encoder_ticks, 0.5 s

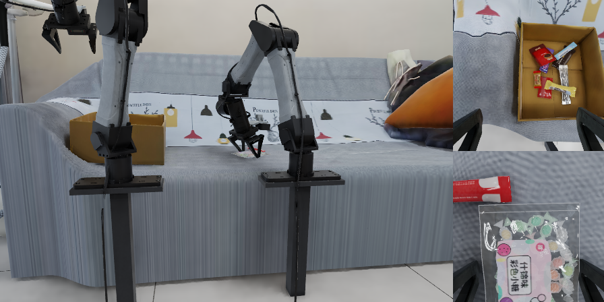R joints 21 110 68 -49 20 90, 329 -164 15, 12 -32 -94, -93 -36 1, 97. L joints 49 77 105 -88 28 38, 231 373 348, 64 2 -77, 5 -100 2, 90. Camera -790 80 226, 97 -14 -18, -14 -99 0
2290,3296,2822,1494,2275,3071,97,2602,2920,3238,1047,2368,2482,90

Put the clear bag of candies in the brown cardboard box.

2290,3295,2821,1496,2270,3066,92,2602,2920,3238,1047,2368,2482,90
